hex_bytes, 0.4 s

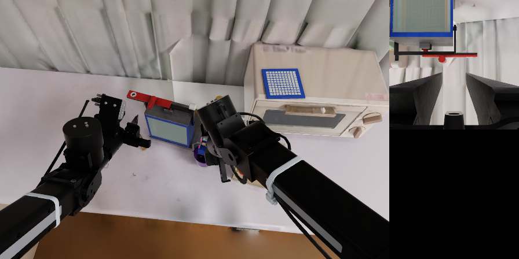R 38 621 310, -19 86 48, -16 -50 85, 20. L -157 603 367, 27 43 86, -95 0 30, 34. Camera 822, 0 87 48, 100 0 0

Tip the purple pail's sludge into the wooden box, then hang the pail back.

75075E95D7D0994C7DC1F7FA7FD7FF800800800976
